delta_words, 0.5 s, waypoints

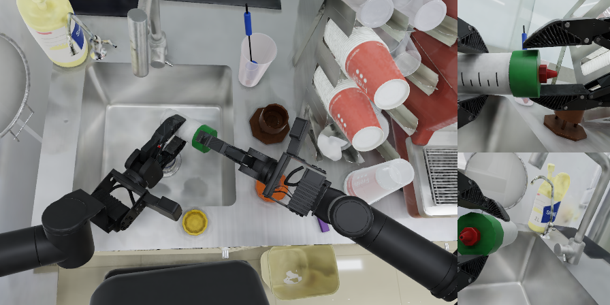R 43 753 257, -80 32 51, 44 89 11, 59. L -14 774 293, 57 10 81, 18 95 -25, 52. Camera 1165, 12 95 29, 99 -12 0

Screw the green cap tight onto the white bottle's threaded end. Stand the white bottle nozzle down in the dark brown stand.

R left 2 near 2 tipnear 10 cw 3 tipleft 6 close 40 L right 0 tipaway 0 close 42
